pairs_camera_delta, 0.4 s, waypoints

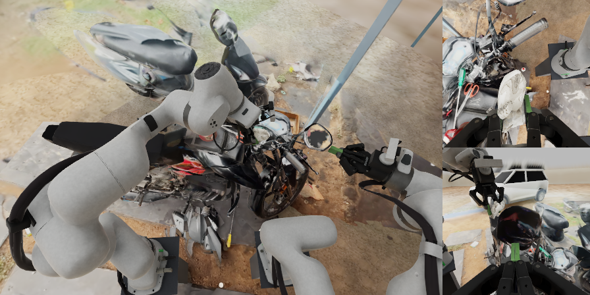R 378 8 784, -86 -41 31, 51 -73 44, 0. L 117 -35 830, 44 44 78, 3 86 -51, 32. Camera 1981, 0 -51 -86

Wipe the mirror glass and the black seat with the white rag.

R: position x=+0 y=-1 z=+0 rotation rx=+0.7 ry=-0.4 rz=-0.5 | L: position x=+54 y=+2 z=-15 rotation rx=-0.9 ry=+5.7 rz=+5.8 grip=-32
